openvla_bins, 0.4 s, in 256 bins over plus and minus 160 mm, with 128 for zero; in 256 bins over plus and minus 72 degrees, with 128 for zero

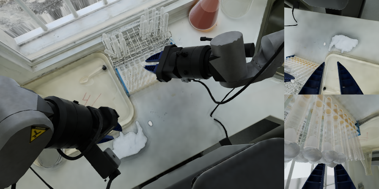R 16 -110 621, -64 -11 76, -35 92 -17, 17. L -78 106 485, 37 28 88, -72 69 8, 28. Camera 751, 0 -19 -98

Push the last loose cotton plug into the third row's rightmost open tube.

127 126 126 128 128 128 70 128 128 128 128 128 128 71
